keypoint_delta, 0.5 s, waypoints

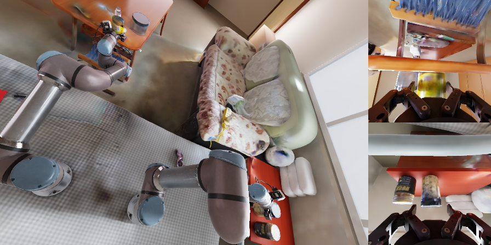R 906 658 -55, 85 47 -25, 28 -1 96, 87. L -155 804 1110, 7 20 98, -100 1 7, 88. Camera 801, 40 79 46, 89 -45 0

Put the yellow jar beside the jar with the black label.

R500500500498500495501500504 L501504518504501500495501501
